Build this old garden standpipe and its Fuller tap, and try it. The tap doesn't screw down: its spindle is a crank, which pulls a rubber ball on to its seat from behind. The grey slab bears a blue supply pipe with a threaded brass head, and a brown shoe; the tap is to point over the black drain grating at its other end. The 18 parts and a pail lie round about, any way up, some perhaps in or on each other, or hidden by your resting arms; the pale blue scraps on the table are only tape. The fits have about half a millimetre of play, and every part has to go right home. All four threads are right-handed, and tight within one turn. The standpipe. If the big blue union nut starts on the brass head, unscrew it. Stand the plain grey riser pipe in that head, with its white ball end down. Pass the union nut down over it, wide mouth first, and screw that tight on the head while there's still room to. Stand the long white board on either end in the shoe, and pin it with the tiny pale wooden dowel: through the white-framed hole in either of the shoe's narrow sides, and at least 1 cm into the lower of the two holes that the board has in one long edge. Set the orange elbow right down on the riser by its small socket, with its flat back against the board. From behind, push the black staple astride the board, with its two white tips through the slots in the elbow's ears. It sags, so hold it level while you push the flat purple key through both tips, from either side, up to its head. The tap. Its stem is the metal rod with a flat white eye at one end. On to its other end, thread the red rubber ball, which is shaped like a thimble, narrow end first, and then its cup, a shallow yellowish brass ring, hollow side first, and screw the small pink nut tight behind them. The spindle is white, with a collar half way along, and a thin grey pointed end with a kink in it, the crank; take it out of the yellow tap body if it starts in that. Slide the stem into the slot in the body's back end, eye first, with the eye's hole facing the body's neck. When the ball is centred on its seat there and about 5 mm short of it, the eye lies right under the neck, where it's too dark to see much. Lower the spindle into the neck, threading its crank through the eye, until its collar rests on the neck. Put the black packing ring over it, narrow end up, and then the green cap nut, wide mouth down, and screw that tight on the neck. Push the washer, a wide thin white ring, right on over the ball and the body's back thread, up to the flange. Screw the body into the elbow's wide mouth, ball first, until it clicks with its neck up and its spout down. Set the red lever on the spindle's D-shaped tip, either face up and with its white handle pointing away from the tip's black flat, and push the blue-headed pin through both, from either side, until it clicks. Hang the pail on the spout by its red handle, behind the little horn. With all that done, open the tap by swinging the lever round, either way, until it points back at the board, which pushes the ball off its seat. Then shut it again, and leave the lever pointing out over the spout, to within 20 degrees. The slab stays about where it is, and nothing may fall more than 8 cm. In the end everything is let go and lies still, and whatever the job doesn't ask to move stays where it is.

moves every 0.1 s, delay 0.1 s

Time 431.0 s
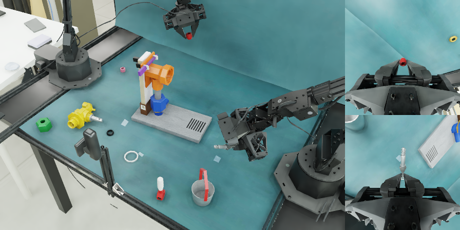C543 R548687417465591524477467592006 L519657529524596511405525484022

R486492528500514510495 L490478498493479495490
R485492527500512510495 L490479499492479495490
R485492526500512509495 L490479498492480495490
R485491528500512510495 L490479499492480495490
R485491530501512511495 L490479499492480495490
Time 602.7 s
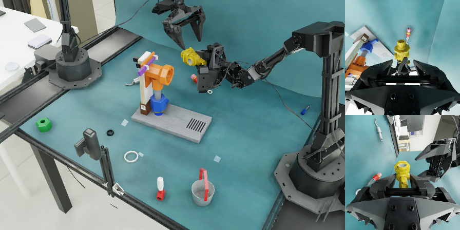C543 R524662498436514576502402519040 L520650502530592473578493562068

R514506490487502513490 L485498505508519495496
R515507490487502513490 L485498504508519495500
R516508490487502512490 L486498503508520495500
R515508490487502512490 L485499504508520495500
R515507490487502513490 L485499505508519495500
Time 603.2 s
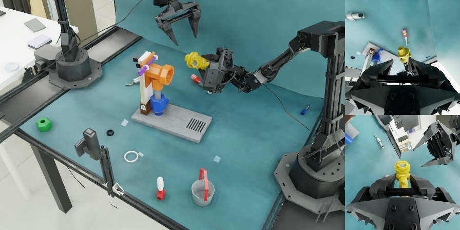C543 R528663493435514574523410537040 L515647504532591475592477533065

R515508490487502513490 L485499505508519495500
R515508489487502513490 L486502506508519496495
R515509489487502513490 L486502505509520496495
R515509489486502513490 L488506506508518497500
R515510489486502513490 L490508505507517498500
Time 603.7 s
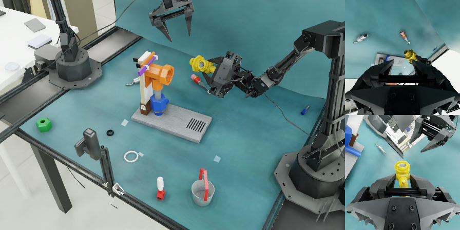C543 R532664487433513573544428553040 L510645507532592477594466497060

R516510489486502513490 L494512505507518499500
R515510488486502513490 L497514504508519500500
R515509488486502513490 L500518503508520500495
R515510488486502513490 L503520501508521501495
R515510488486502513490 L506520500508521501500
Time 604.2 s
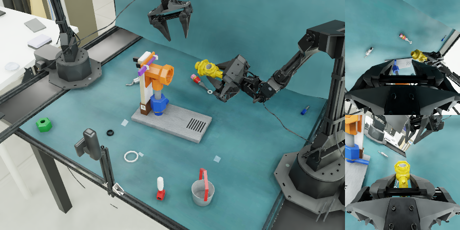C543 R537665482432512572560452564040 L509649508529593479587465465056

R515510489487502512490 L507519500508522500500
R514511488487501512490 L508517499507522500500
R514511488486501512490 L508517498507522500500
R514511488486501512490 L508516497506522499495
R515511488486502512490 L508516497506523499495
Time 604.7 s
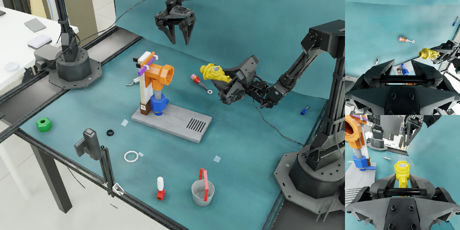C543 R541666478431511571568476569040 L512654509525595480572468438055

R515511487486502513490 L508516498506522499500
R516512485485502514490 L508517497506522500500
R511510489489501508490 L508516497506522499500
R507510494494501502490 L508516497506523499500
R504510497497500499490 L508515497506523499495
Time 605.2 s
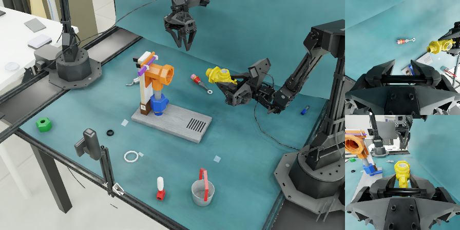C543 R545666474431509571572500570040 L515659510521596481546474415051

R504510497497500499490 L508515497506522499495
R504510497497500499490 L508516497506522500500
R505510498497501499490 L508515497505523500500
R505510498497501499490 L508515497505523499500
R504510497497501498490 L507515497505523499500
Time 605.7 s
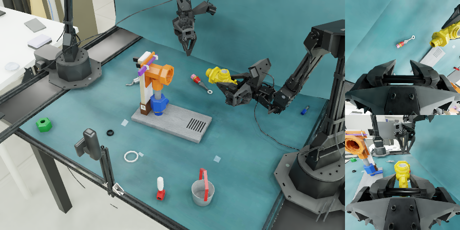C543 R545666474430509571571501570040 L518664510517597484509482402047

R504510497497501498490 L508515497505522499500
R504511497497500498490 L508515497504522499500
R504510498 L508515496504523499500
R504510497 L507514496504523499500
R504510498497501499490 L507515497504523500500
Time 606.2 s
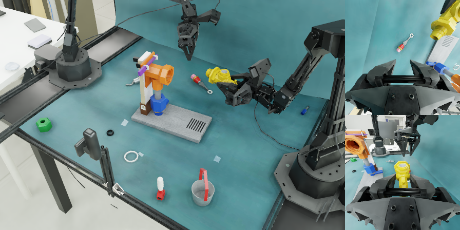C543 R545666474430509571571501570040 L521668510514598485478488403047

R504510498 L507514497504523500500
R504510498 L507515497504522500500
R504510498 L508514495504522499500
R504510498 L507515496503523499500
R504510498 L507514495503523499500
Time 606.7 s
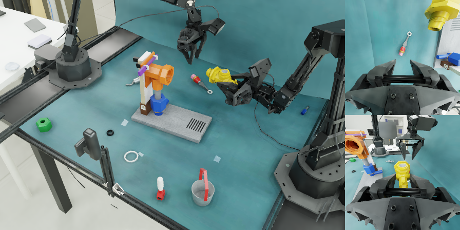C543 R546666474431509571572501570040 L525674510510599487443496418047

R504510498 L507515496503522499500
R504510498 L506515496503522500500
R503510497 L505515495502519500500
R503510497 L503515495502514500500
R503510497 L503513495501509500500
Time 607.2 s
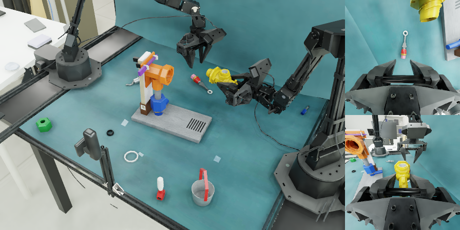C543 R546666474431509571572501570040 L527678511508599489422499437047

R503509498 L502512494500505500500
R503509498 L501512495
R503509498 L500512494
R503509498 L499513494
R503507499 L498513493
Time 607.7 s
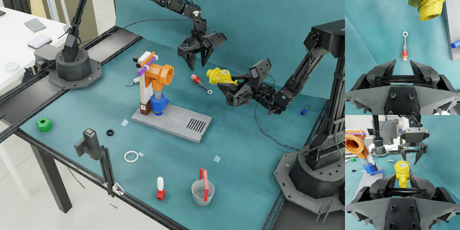C543 R546667474431510571572502570040 L529681510509599489419501441047

R502507499 L497511494
R502507499 L496509494
R502507499 L496507495
R502506499 L496507495
R502506499 L496507495
R502506499 L496507494
R502506499 L496507494
R502506499 L496507495
R502506499 L496507495
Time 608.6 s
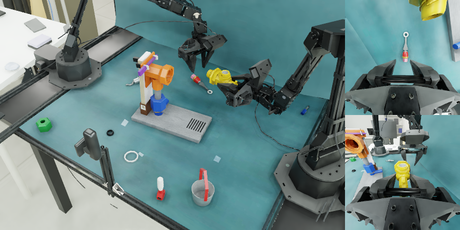C543 R546667474431510571572502570040 L529683510509599489419501441047

R502506499 L496506495
R501504499 L498503497
R501503499 L498501499
R501503499
R501503500
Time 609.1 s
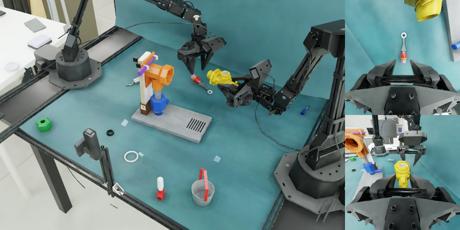C543 R546668474431511571572502570040 L528684509507599489419499442047

R501503500
R501503500
R500503500
R500502500
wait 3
L502508499502500497500
L503515498504500496500
L502515498503500496500
L501515497
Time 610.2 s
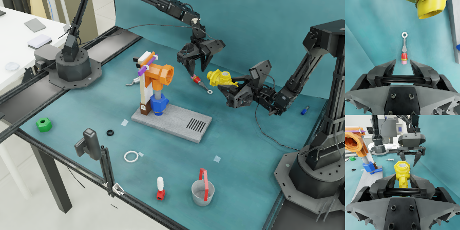C543 R546669474431511571572502570040 L529687508512599491418504442047

L500516498
L500515499
L499513499
L500512498
L500512499
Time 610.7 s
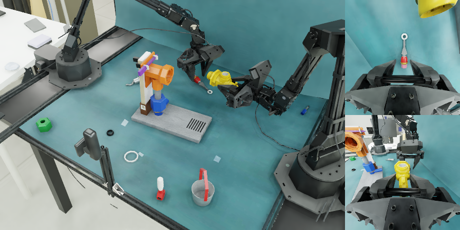C543 R546669474431511571572502570040 L529692508512599491418505443047

L499513498
L500510499
L499507499
L499504499
L499503499
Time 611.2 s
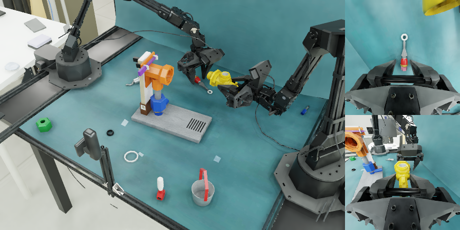C543 R546669474431511571572502570040 L529694508512599491418505443047

L499503499
L499503499
L499503499
L499503500
hold
hold
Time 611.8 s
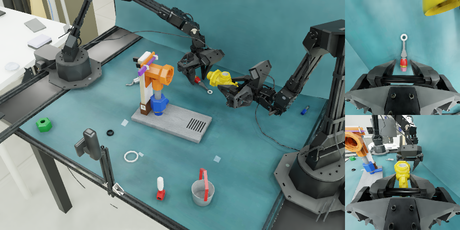C543 R546669474431511571572502570040 L529695507512599491419505442047

hold
L499502500
L499501500
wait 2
L501499500
L502499500
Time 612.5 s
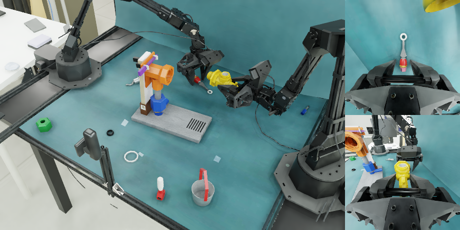C543 R546669474431511571572502570040 L528696507511599492419504442047

L502498500
L501498500
L502498500
L503497500
L502498500
L502498500
L503497500
L503497500
L503497500
L502497500
L502497500
L502497500
L503497500
L503496500501500498500
L503495499
L503496499
L503496499
L503496500
L502496500
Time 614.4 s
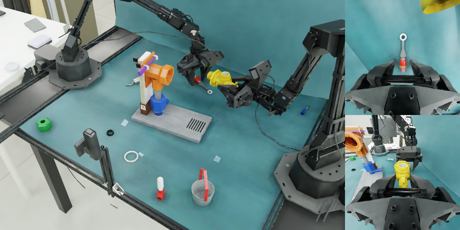C543 R546669474431511571572502569040 L529696507512599492418505442047

L502496500
L503496500
L502496500
L502496500
L502496500
L502496500
L502496500
L502496500
L502496500
L503496500
L502496500
L502496500500501499460
L502496500500501499460
L502496500500500499468
L502496500500500499478
L502496499500501499478
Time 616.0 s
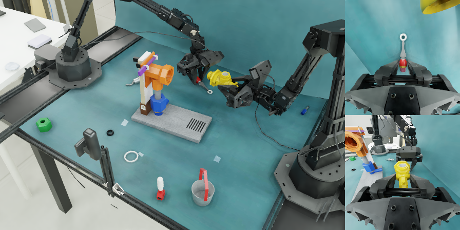C543 R546669474431511571572502569040 L529696507512599493418505442023

L502497499500501499478
L502497499
L502497499
L502496500
L502496500
L502497500
L502497499
L502497499
L501497500
L500498500
L500498500
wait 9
L499493500
L499486500
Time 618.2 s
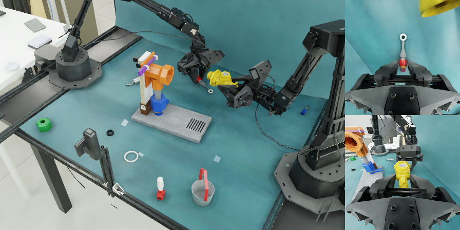C543 R546669474431511571572502569040 L529695507513599493418506443023

L497481501499499499490
L495480504
R495502506 L484481510497496499490
R489505512 L473483518496495500490
R487503514 L474487519497494500490
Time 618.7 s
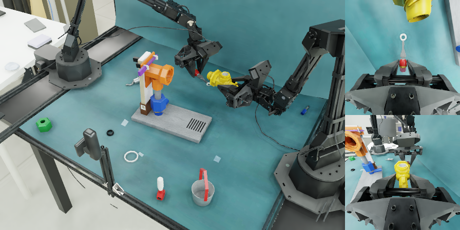C543 R546670476432512572573502569040 L524685508515598490419506442023

R483504514 L472492522497494500490
R481504516 L467496521496494500490
R485503512 L475499516497495500490
R485502513 L480503514497496500490
R483503515 L482507511497497501490
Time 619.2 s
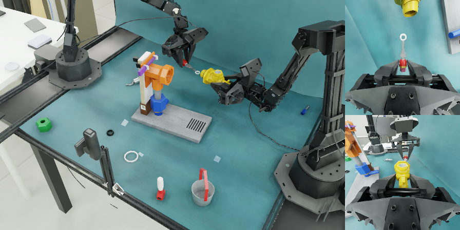C543 R541672482431512572573502569040 L514681516518598487423505436023

R481503517 L475512514497496501490
R481503516 L470515518496494501490
R480503518 L467520521496493500490
R478504520 L465525522495493501490
R479502518 L470524518496494501490
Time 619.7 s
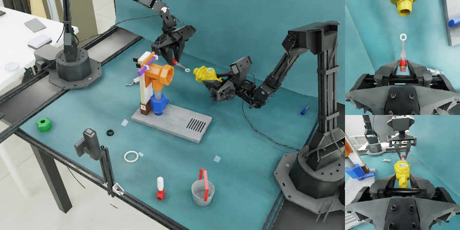C543 R535675489432512572573502569040 L505684522520596483426504433023

R479504517 L476521514496495501490
R479504517 L480518509497496501490
R481504517 L482517507497496502490
R483501513 L485515506497497503490
R487502509 L490511504498497503490
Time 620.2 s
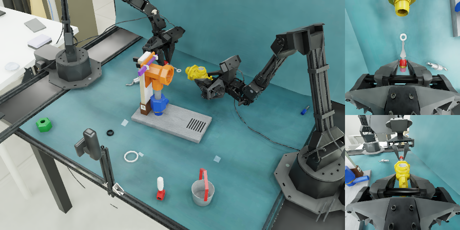C543 R528680497432513572572502569040 L497690527523595480429502430023

R489502506 L493509502499498503490
R491502505 L494509501499498503490
R492500503 L493509500499499503490
R493500501 L493509500499499503490
R494499501 L494509500499498503490
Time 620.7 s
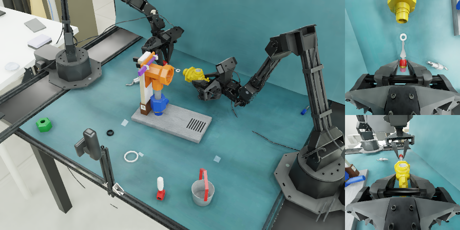C543 R526684499432514572573503569040 L496690527523595480429502429024

R494500501 L494508500499498503490
R494499500 L494508500499499503490
R494495500 L494508500499499503490
R494492500 L494509500499499503490
R494492500 L493509500499499503490
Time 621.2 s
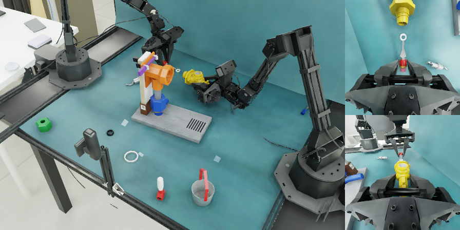C543 R526686499432513572573503569040 L496690527523595480430502429024

R494492500 L493509500499499503490
R494492500 L494509500499499503490
R495493500 L494508500499499503490
R497494501 L494508500499499503490
R499495501 L494508500499499503490
R499496501 L494508500499499503490
R499496501 L494508500499499503490
R499496501 L495508500499499503490
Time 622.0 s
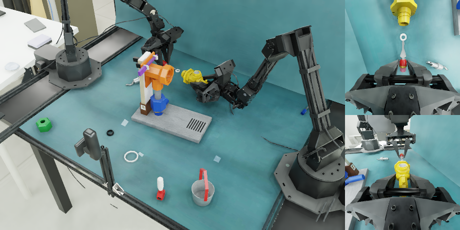C543 R525685499431512571572503569040 L496690527523595480430502429024

R499496500 L496507500
R499496500 L497506501
R499496500 L497506501
R500496501 L498506501
R500496501 L498506500
R500497501 L498506500
R500496501 L498505500
R500497501 L498505500
R500497501 L498505500
R500497501 L498505500
R500497500 L498505500
L498504500
L499502501
